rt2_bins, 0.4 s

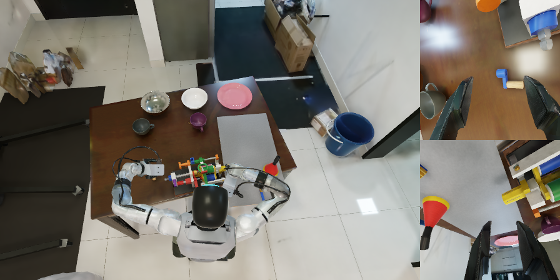R 278 -94 184, 36 1 -93, 26 96 11, 30. L 294 272 138, 40 -44 -80, -90 -3 -44, 61. Camera -181 -16 1235, 51 3 -86, 7 -100 0

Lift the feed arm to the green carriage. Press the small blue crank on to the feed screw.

0 113 60 110 139 158 59 161 125 142 113 82 133 205 58
